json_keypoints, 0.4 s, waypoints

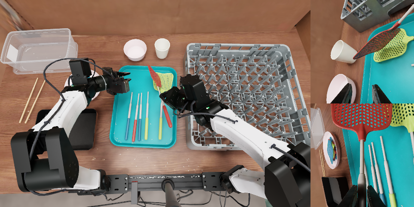R 331 0 139, 43 64 -63, -23 -60 -77, 8. L 412 143 168, 46 -78 -43, -73 -5 -68, 23. Camera 70 35 793, 33 0 -94, -2 -100 -1
{"right": {"points": [279.7, -77.5, 215.1, 334.7, 8.1, 149.8, 328.1, -8.9, 128.2]}, "left": {"points": [357.0, 236.2, 220.4, 396.3, 142.0, 153.9, 427.4, 144.2, 182.8]}}

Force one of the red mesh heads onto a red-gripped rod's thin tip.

{"right": {"points": [273.5, -35.6, 222.1, 345.5, 17.9, 141.7, 343.1, 1.2, 131.0]}, "left": {"points": [371.2, 277.6, 236.9, 417.5, 208.4, 148.0, 452.1, 215.6, 170.2]}}
